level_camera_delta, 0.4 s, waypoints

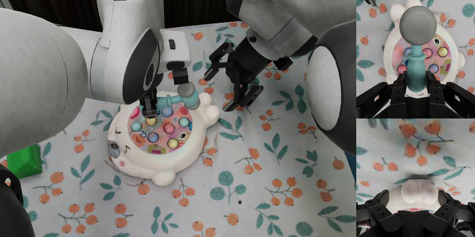R 91 773 470, -53 81 -25, 46 3 -89, 85. L -58 711 405, 5 100 0, 14 -1 -99, 30. Camera 834, 0 89 46, 100 0 0

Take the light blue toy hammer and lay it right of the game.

R496419473501510490501 L512495485501478485470
